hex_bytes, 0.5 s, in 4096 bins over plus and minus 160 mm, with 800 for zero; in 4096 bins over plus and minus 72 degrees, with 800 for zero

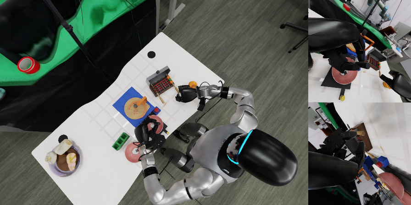R 161 867 274, -29 80 53, -84 5 -54, 23, tips -8 71 127, 1 104 125, -44 51 62. L 7 773 77, 68 56 48, 38 30 -88, 14, tips -14 -77 124, -12 -99 123, -52 -48 59. Camera 950, 0 97 24, 100 0 0

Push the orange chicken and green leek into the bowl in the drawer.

8077FA84A7FC801805B6D800800800800800800800800800800800800800800800FFF800800800800800800800800800
